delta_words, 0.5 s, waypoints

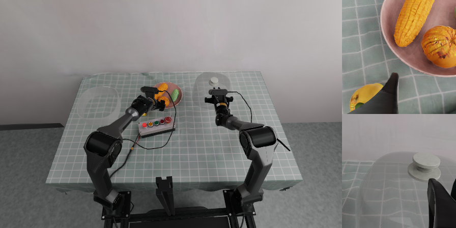R 225 740 621, 0 15 99, 100 -1 0, 17. L -105 774 561, 11 80 59, 98 0 -19, 74. Camera 884, -2 84 54, 100 2 0

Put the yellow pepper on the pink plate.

R right 0 tipaway 0 open 1 L left 89 down 1 near 52 tipaway 0 open 1
